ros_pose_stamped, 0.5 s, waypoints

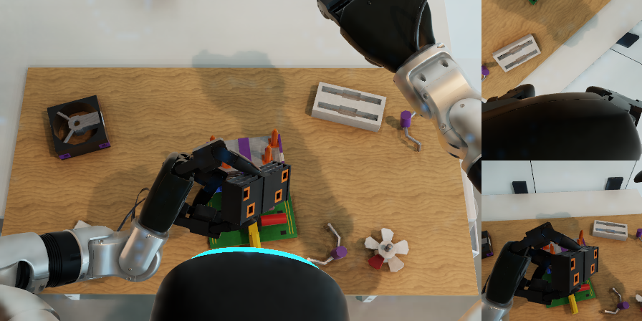R 424 -87 252, 39 25 -89, 46 78 42, 56, tips -32 49 137, -33 114 128, -56 40 57. L 229 15 209, -2 -100 4, 78 1 62, 43, tips 5 57 133, 6 109 136, 43 42 57. Camera 0 0 859, 38 4 -92, 9 -100 -1
right_pose: {position: {x: 0.4238, y: -0.0871, z: 0.2518}, orientation: {x: 0.276, y: 0.931, z: 0.180, w: 0.156}}
right_gripper: {position: 0.0558}
right_thumb: {thumb_x: -0.0318, thumb_y: 0.0494, thumb_z: 0.1369}
right_index: {index_x: -0.0334, index_y: 0.1141, index_z: 0.1284}
right_middle: {middle_x: -0.0563, middle_y: 0.0404, middle_z: 0.0569}
left_pose: {position: {x: 0.2294, y: 0.0146, z: 0.2093}, orientation: {x: 0.628, y: 0.295, z: -0.317, w: 0.646}}
left_gripper: {position: 0.0431}
left_thumb: {thumb_x: 0.0045, thumb_y: 0.0575, thumb_z: 0.1329}
left_index: {index_x: 0.0064, index_y: 0.1094, index_z: 0.1361}
left_middle: {middle_x: 0.0435, middle_y: 0.0421, middle_z: 0.0571}

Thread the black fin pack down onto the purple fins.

right_pose: {position: {x: 0.4238, y: -0.0872, z: 0.2518}, orientation: {x: 0.276, y: 0.931, z: 0.180, w: 0.156}}
right_gripper: {position: 0.0614}
right_thumb: {thumb_x: -0.0318, thumb_y: 0.0495, thumb_z: 0.1369}
right_index: {index_x: -0.0333, index_y: 0.1137, index_z: 0.1284}
left_pose: {position: {x: 0.2265, y: 0.0104, z: 0.2105}, orientation: {x: 0.622, y: 0.285, z: -0.320, w: 0.656}}
left_gripper: {position: 0.0000}
left_index: {index_x: 0.0064, index_y: 0.1095, index_z: 0.1361}
